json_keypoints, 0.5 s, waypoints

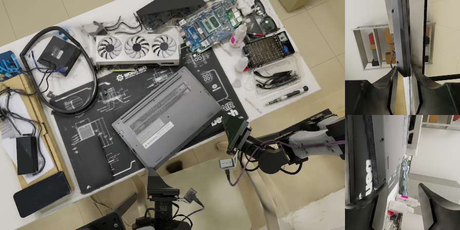R 154 -140 60, 82 53 -24, 21 12 97, 48. L 101 141 11, 91 -41 -10, -9 6 -99, 22. Camera 106 67 812, 17 -8 -98, -42 -91 0
{"right": {"points": [56.0, -203.4, 88.5, 147.0, -144.1, 27.3, 161.0, -136.2, 92.9]}, "left": {"points": [-7.8, 190.7, 23.4, 99.1, 142.7, -9.9, 102.7, 140.1, 31.6]}}

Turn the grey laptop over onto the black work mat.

{"right": {"points": [56.3, -203.4, 88.3, 147.3, -144.0, 26.7, 161.6, -136.4, 93.7]}, "left": {"points": [-2.0, 193.3, 53.5, 103.4, 143.2, 23.7, 106.9, 142.9, 43.4]}}
